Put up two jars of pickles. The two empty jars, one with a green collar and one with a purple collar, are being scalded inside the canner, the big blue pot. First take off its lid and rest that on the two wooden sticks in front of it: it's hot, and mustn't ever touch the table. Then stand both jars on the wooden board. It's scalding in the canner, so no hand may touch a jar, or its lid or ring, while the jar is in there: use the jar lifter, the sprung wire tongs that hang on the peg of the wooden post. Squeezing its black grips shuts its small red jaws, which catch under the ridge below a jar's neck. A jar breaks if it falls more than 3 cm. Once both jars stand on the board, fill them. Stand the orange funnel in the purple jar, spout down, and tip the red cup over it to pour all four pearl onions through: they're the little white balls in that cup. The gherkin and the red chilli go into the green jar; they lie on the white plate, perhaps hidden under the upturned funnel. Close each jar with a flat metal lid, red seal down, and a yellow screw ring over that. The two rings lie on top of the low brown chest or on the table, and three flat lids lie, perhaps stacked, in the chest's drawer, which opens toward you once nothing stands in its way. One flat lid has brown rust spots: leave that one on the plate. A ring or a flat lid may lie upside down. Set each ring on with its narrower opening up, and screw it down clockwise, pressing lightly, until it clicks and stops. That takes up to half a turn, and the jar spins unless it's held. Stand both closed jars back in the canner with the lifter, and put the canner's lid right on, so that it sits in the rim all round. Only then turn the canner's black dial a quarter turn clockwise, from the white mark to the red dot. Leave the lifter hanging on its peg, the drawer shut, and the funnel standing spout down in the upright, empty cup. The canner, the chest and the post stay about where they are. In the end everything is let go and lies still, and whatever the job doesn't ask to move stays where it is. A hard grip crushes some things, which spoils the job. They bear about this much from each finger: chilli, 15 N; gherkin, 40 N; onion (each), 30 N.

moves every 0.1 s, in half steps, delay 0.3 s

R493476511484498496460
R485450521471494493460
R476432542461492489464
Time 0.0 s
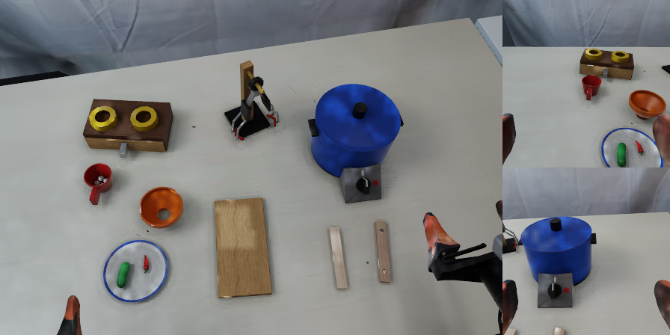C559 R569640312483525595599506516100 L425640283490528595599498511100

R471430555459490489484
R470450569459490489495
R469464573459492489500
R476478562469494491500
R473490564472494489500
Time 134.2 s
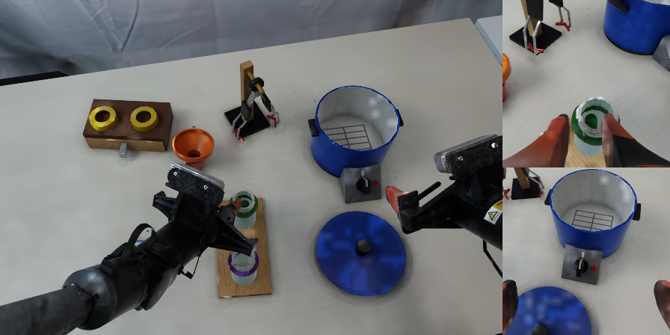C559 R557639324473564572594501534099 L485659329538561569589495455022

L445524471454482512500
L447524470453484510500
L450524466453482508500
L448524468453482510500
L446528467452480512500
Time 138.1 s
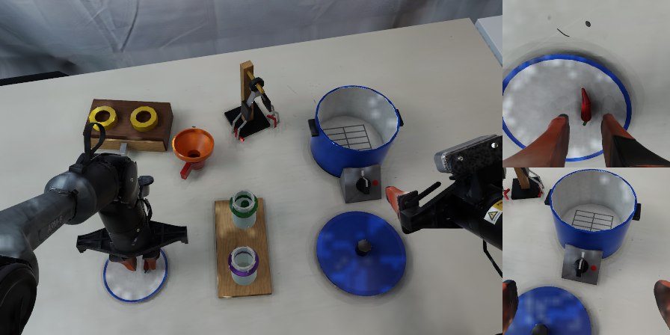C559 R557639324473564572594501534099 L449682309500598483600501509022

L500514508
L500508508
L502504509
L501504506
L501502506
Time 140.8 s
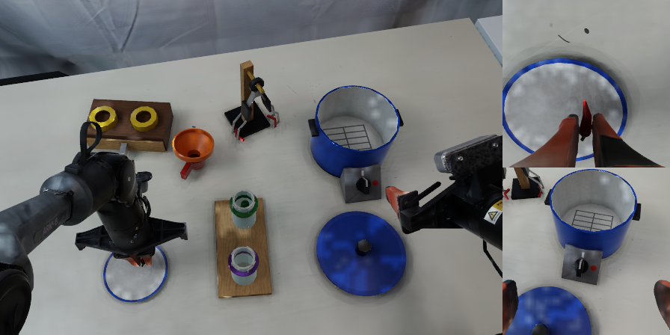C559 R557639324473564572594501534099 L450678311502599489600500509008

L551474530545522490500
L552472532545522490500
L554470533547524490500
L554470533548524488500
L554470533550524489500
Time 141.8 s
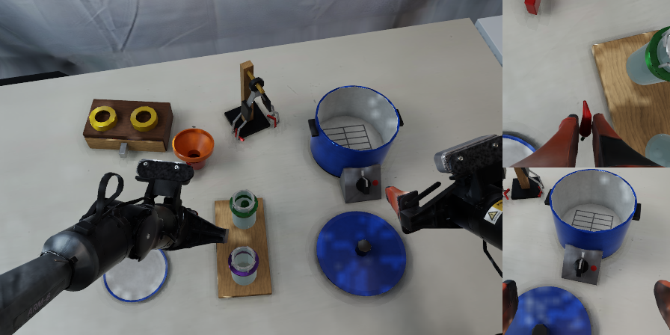C559 R557639324473564572594501534099 L471668323519589542597489478008

L536472522535516491500
L538474523535518490500
L547478521537522490500
L550478524543522491500
L539480519532516495500
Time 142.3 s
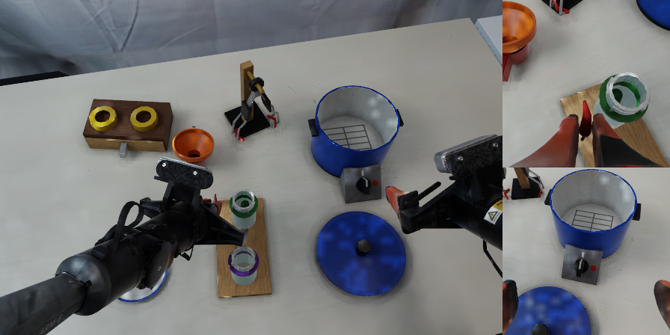C559 R557639324473564572594501534099 L480662329530572562593492464008

L535482516530514494500
L531484515528514494500
L532486513528514494500
L525488508521510497500
L516496500515508499500
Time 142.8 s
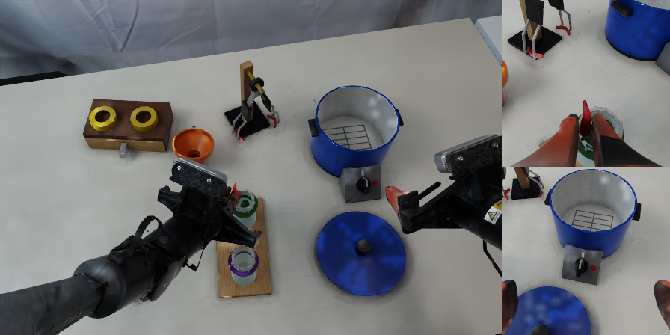C559 R557639324473564572594501534099 L488659333541556572588496453008

L510504494508506502500
L504512493506504501500
L504514493506504501500
L504514493
L504510493
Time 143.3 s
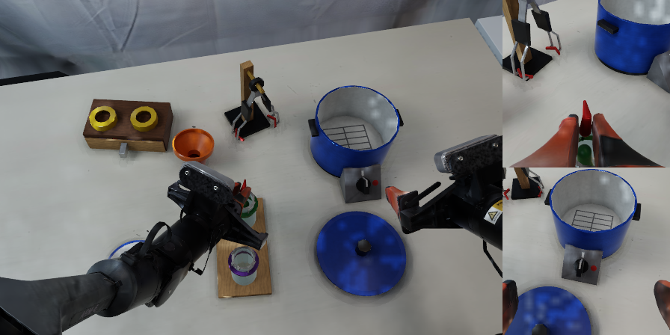C559 R557639324473564572594501534099 L491659334546548575586499448008

L503502495
L503498497
L502496498
L502496498
L502496498
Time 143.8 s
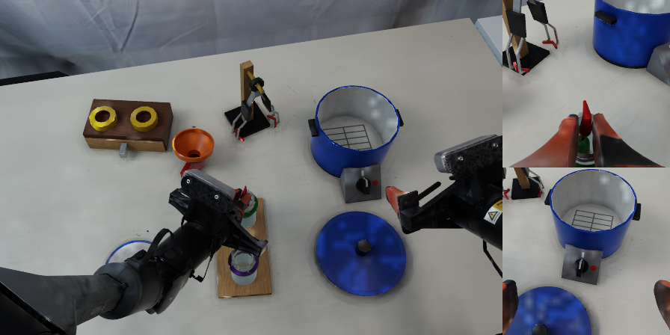C559 R557639324473564572594501534099 L492662333546547575585500448008

L502498498
hold
hold
hold
hold
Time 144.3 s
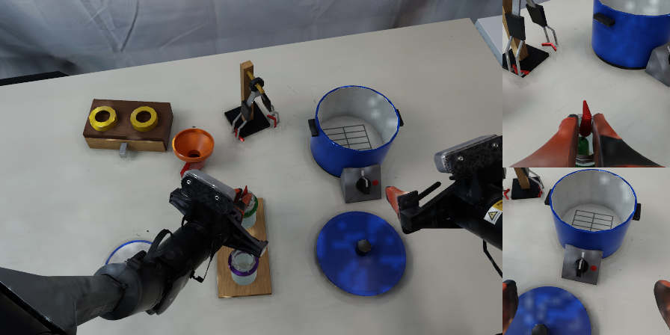C559 R557639324473564572594501534099 L492662333547546575585500447008

L500500500500500500513
L500500500500500500513
L500500500500500500508
hold
hold
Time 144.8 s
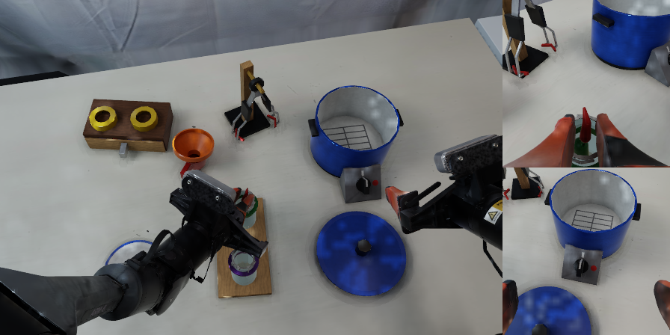C559 R557639324473564572594501534099 L492662333547546575585500447016

hold
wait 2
L480482496496496501500
L459466491493492505500
L439478505485486511511
L425498524480480514511
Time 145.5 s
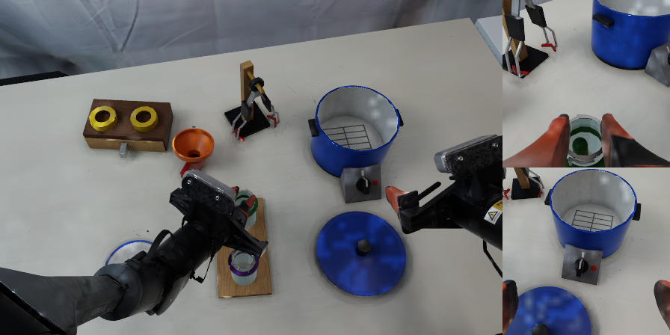C559 R557639324473564572594501534099 L492662333547546575585501447021

L427514533478480516506
L427512541478478516500
L426510545478478514500
L429510543479478512500
L425516542475478511500
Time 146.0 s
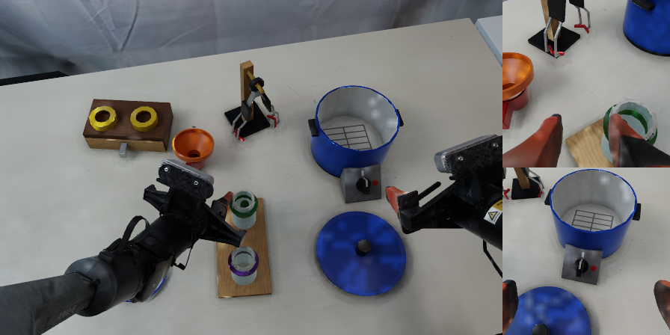C559 R557639324473564572594501534099 L480662335535558574590502456032

L423522542473480512500
L423524542471480510500
L423524540472480508500
L421522542470480507500
L421522542470480506500
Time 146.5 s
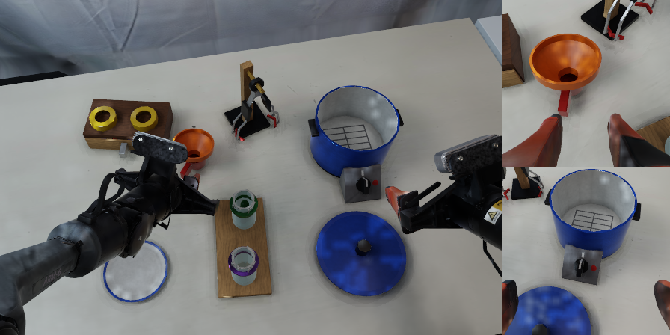C559 R557639324473564572594501534099 L465665344519570568595504470032

L421522540470482504500
L422522538471482502500
L421522540471484502500
L443516526477488501500
L447518525480490499500
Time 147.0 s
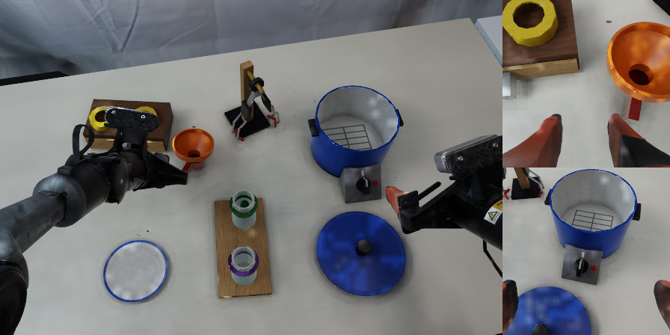C559 R557639324473564572594501534099 L450670353507583556598504482032

L451522528480490498500
L453522528482490498500
L453520524484490498500
L468512513488494499500
L481512510492498498500
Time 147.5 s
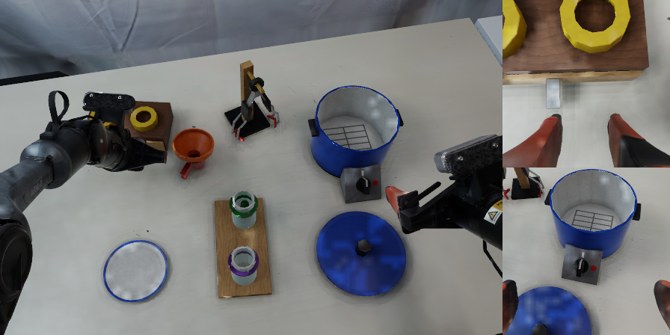C559 R557639324473564572594501534099 L438675360503590544600502490032

L492514508
L494516509
L496512509
L495510511
L495506513
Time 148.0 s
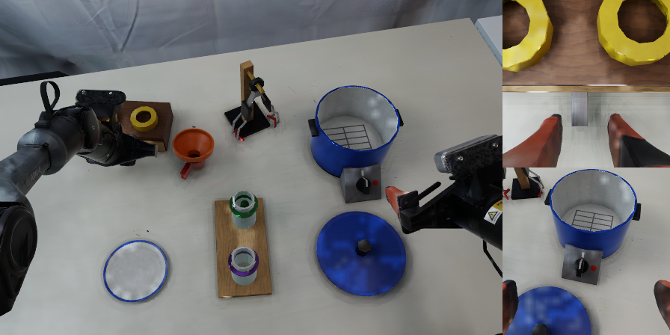C559 R557639324473564572594501534099 L434680363502592539600501493032

L495506513
L495504513
L495498511
L495492511
L496488509
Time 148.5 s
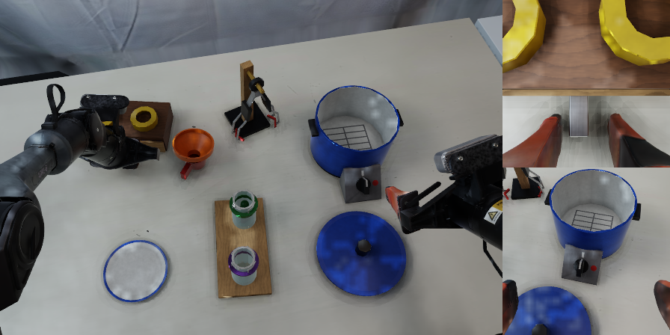C559 R557639324473564572594501534099 L434684364502593537600500493032

L494488509
L494490509
L494490507
L496492507
L497494503
L498496502
hold
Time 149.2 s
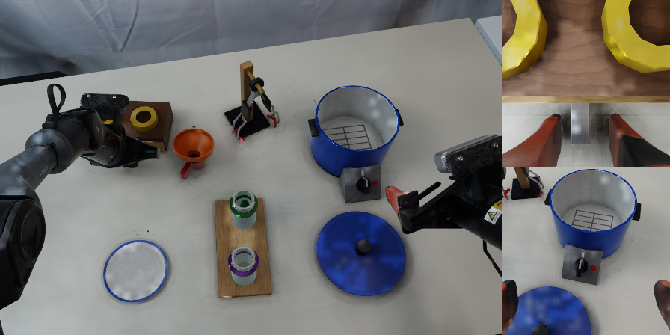C559 R557639324473564572594501534099 L433684365502592538600500493032

hold
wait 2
L500500498500500502474
L500500498500500502474
L500500498500500500487
L500500498500500500495
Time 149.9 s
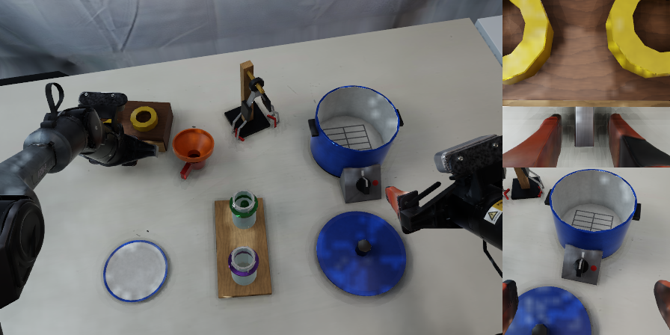C559 R557639324473564572594501534099 L433684365502592539600500493025

L502500498500500500495
L502500498500500500495
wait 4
L499500479
L497500458
L494502443
L494500443
L499500461
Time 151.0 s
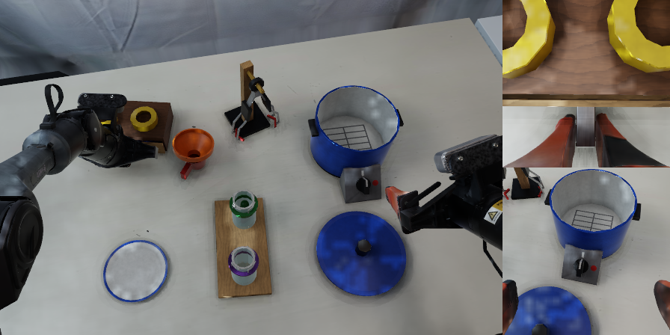C559 R557639324473564572594501534099 L433684364502592539600501494012

L499500469
L498500471
L498500471
L499500475
L500500482
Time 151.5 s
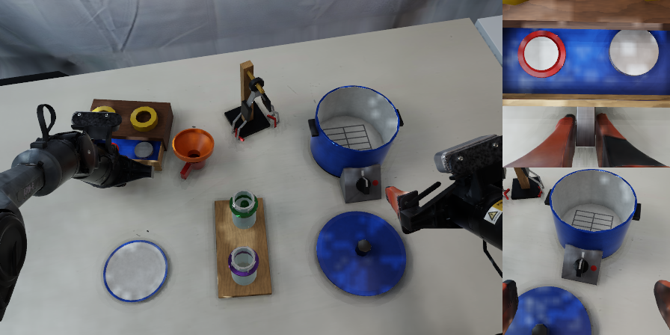C559 R557639324473564572594501534099 L432684354502592539600501494012

L500500484
L500500484
L500500484
L501500486
L502500492
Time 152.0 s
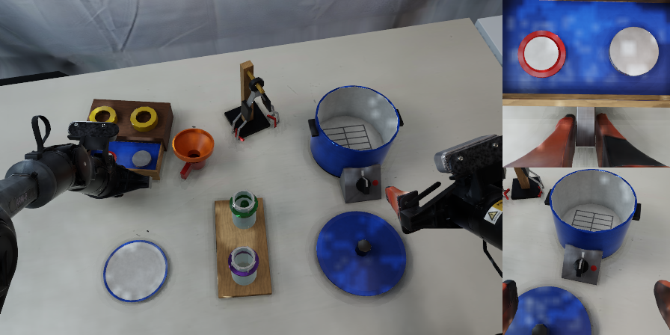C559 R557639324473564572594501534099 L432684349502592539600501494012

L501500496
hold
hold
hold
L502500500500500500519
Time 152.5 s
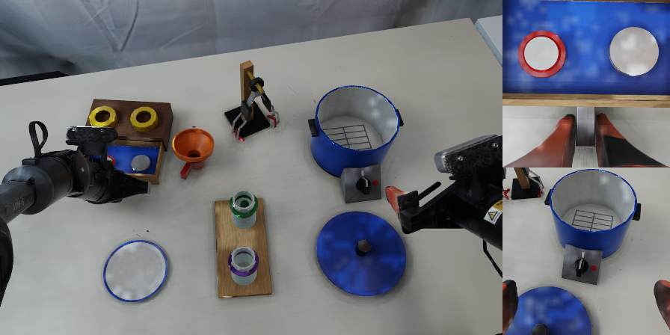C559 R557639324473564572594501534099 L432684347502592539600501494012

L502500500500500500519
L500498500500498500512
hold
hold
hold
L502466498498500502500
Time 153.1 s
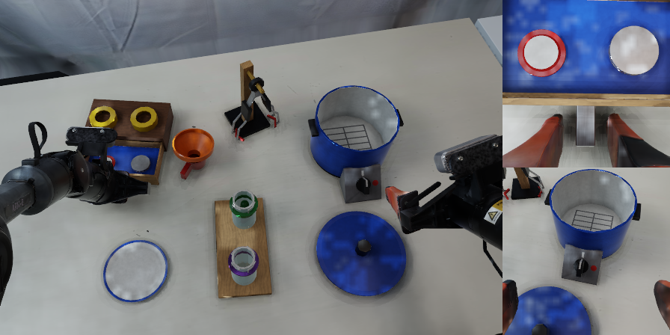C559 R557639324473564572594501534099 L432684347502592538600500494030

L505432497
L525418491481502502513
L541418489469502501513
L545460510467500501507
L535498526473500502500
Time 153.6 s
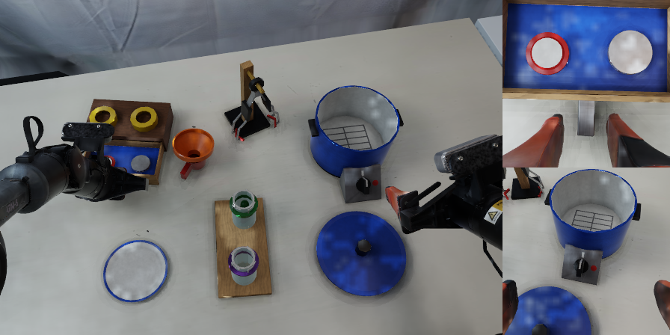C559 R557639324473564572594501534099 L432678347501593537600501495033

L524526540479500501500
L513530523483500502500
L508528518487500501500
L508524518489500502500
L509522523491500502500
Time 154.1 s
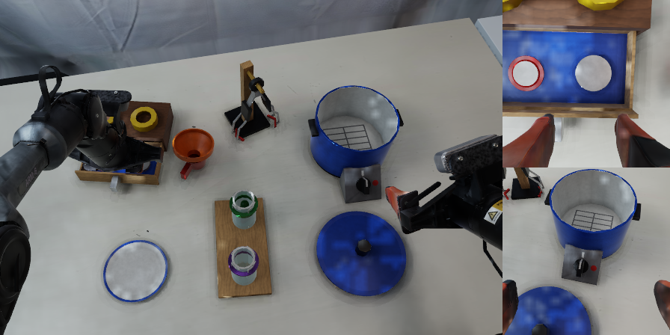C559 R557639324473564572594501534099 L439672352501598522600500494042

L508522518491500502500
L507520514494500501500
L506518512494500501500
L506518512494500501500
L508516512494500501500
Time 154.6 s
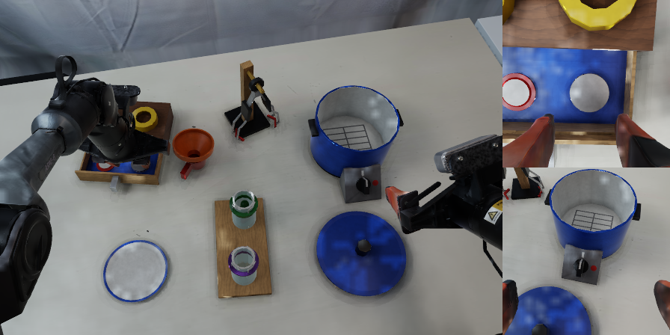C559 R557639324473564572594501534099 L440675356501598519600500495042

L506516510494502501500
L505512505494502501500
L504510501
L503510497
L503508497
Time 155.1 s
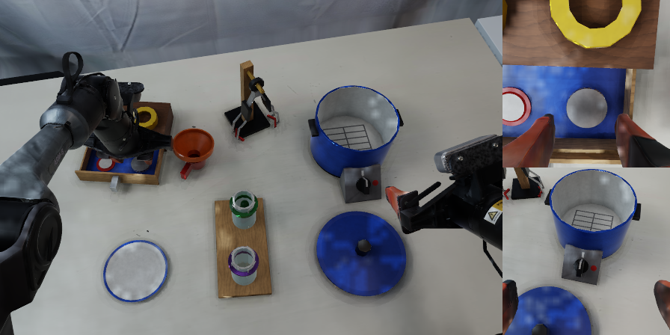C559 R557639324473564572594501534099 L441677359501599517600500495042

L503510497
L502508498
L502504498
hold
hold
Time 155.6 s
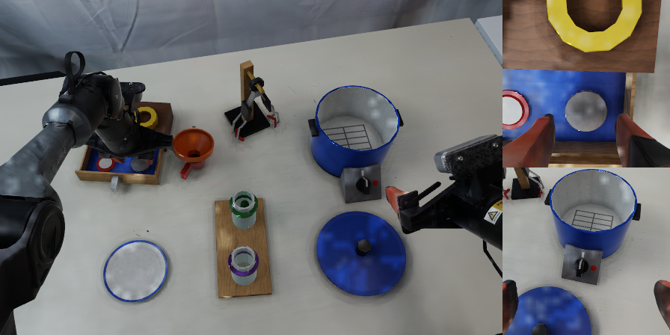C559 R557639324473564572594501534099 L441678359501599516600500495042

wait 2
L500508502
L500514500
L500520500
L500520498
L500522500
L499524504
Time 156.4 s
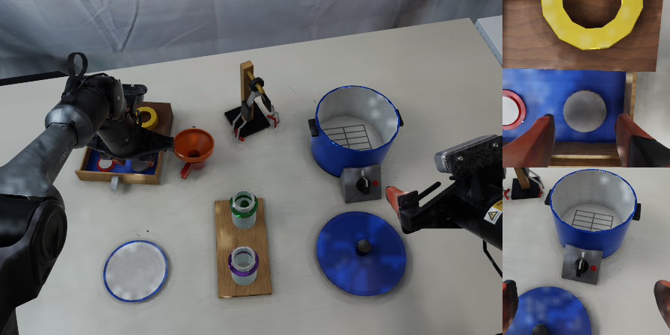C559 R557639324473564572594501534099 L441679359500599515600500495042

L501524504
L501518504
L502510502
L500506502
L500504502
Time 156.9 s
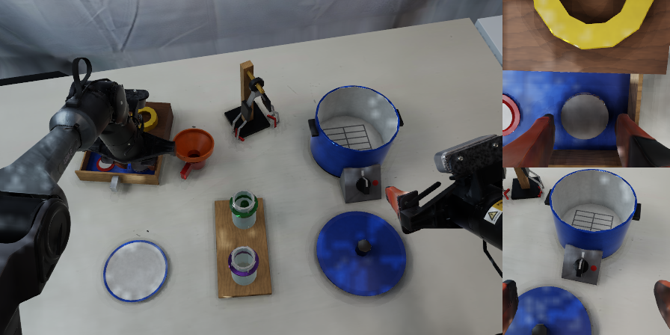C559 R557639324473564572594501534099 L441682359500599514600500494042

L500504502
L500506502
L500504502
hold
hold
hold
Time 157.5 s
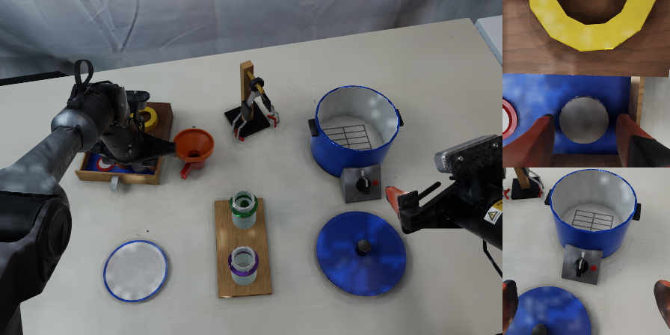C559 R557639324473564572594501534099 L441683359500599515600500494042

L500500500500500500483
L500500500500500500483
L500500500500500500490
L500500500500500500491
L500500500500500500491
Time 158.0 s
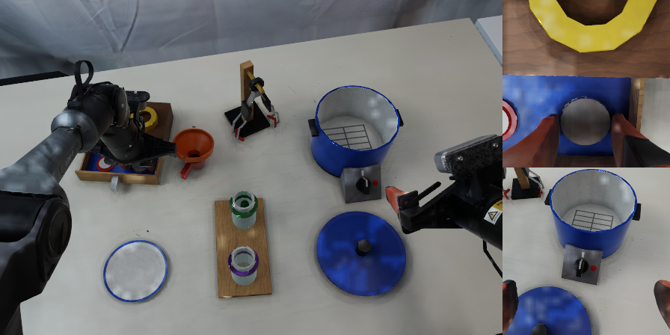C559 R557639324473564572594501534099 L441683359500599515600500494035

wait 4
L500482500
L500462500
L508428494
L514394491502504500490
L540402478502512500490
L561426467502518500490
L571454459500520500490
L574468453498522500490
L575472451498522500490
